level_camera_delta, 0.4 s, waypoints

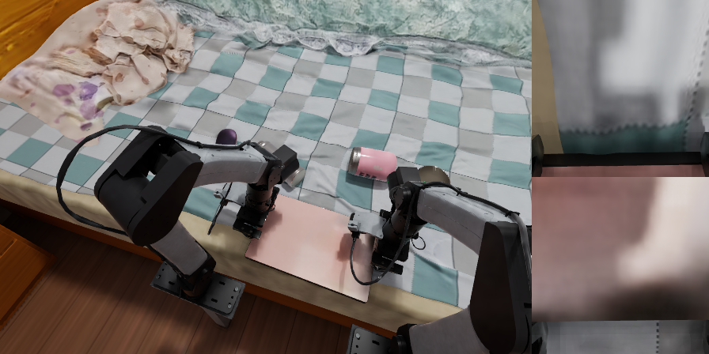R 277 685 262, -2 100 -1, 37 1 93, 98. L -35 682 347, -9 100 3, 36 0 93, 98. Camera 699, -1 82 58, 100 1 0

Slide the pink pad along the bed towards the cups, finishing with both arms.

R528445500507507507500 L489480506493499486500
